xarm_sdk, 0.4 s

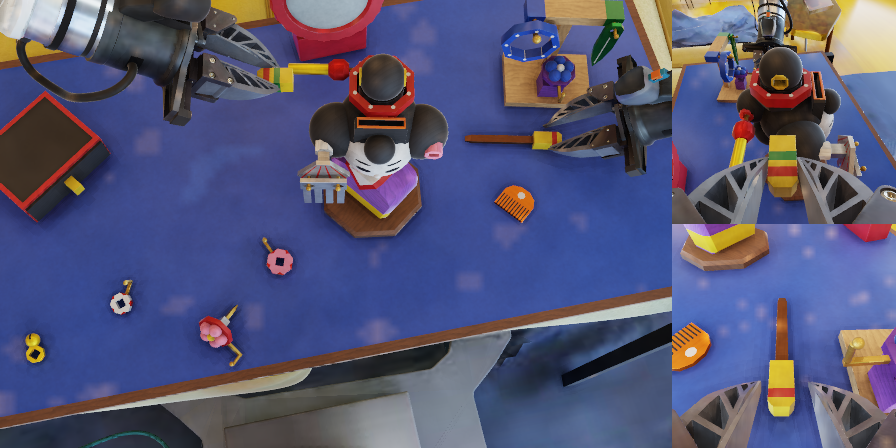R 438 -311 231, 17 75 -65, 98 -21 0, 30. L 449 41 439, -12 -81 -57, -99 14 1, 17. Camera 78 31 1036, 34 -5 -94, -15 -99 0
right.set_servo_cartesian([438.1, -311.5, 231.2, 179.7, -49.8, 77.9])
right.set_gripper_position(312)
left.set_servo_cartesian([449.3, 41.2, 439.2, 179.1, -55.0, -97.4])
left.set_gripper_position(178)

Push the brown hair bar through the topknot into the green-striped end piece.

right.set_servo_cartesian([438.7, -304.7, 224.0, 179.9, -49.6, 77.5])
right.set_gripper_position(264)
left.set_servo_cartesian([449.3, 41.2, 439.2, 179.1, -55.0, -97.3])
left.set_gripper_position(0)
